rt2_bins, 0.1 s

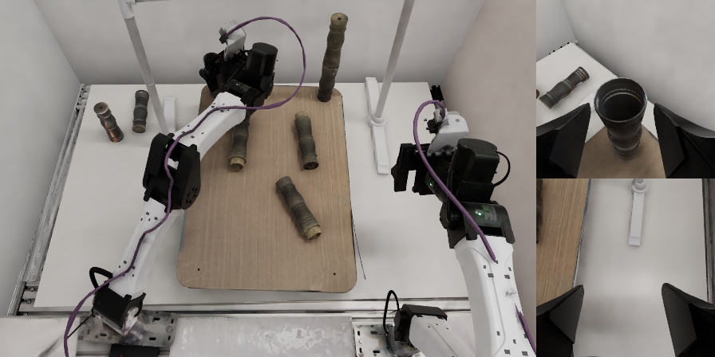R 306 -294 256, 85 12 -51, 14 -99 -1, 80. L 616 169 211, 67 74 -10, 74 -67 -3, 64. Camera -141 -3 961, 50 1 -87, 5 -100 1

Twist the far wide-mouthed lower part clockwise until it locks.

0 128 128 128 128 128 128 26 128 128 128 128 128 128 110
